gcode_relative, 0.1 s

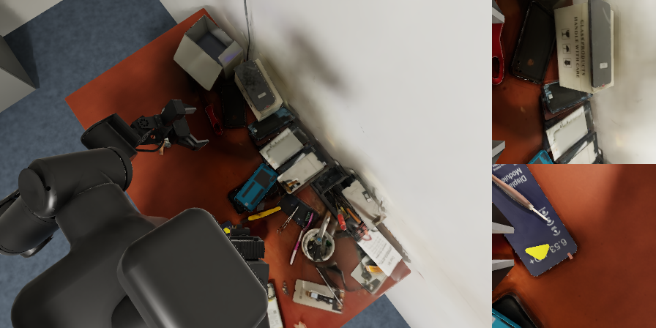R 115 -13 60, -7 16 -98, 61 79 9, 28. L 241 324 139, 76 -24 -61, -25 -97 6, 107. Camera 187 28 1048, 10 13 -99, 81 -59 0

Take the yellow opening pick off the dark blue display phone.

T1 G91 G1 X-0.9 Y3.9 Z-1.8 A-1.1 B-0.3 C1.4 S28.1
